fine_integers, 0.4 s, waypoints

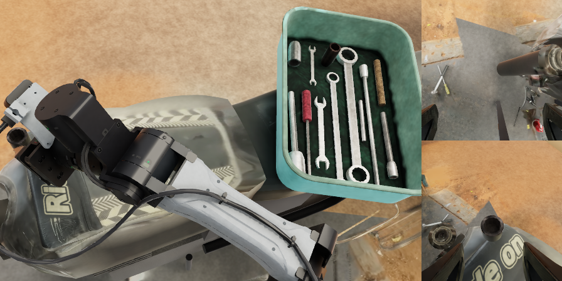R 380 110 196, 56 61 -55, 74 -67 1, 57. L 280 358 168, 46 1 -89, -1 -100 -2, 98. Camera 60 -7 752, 42 -24 -88, -26 -96 13
37962,11020,19558,-22672,-10056,-12188,5744,28039,35818,16826,-30401,238,-7381,9820

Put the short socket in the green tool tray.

40910,14222,14356,-22640,-10043,-12169,5760,28045,35785,16836,-30418,219,-7395,9820
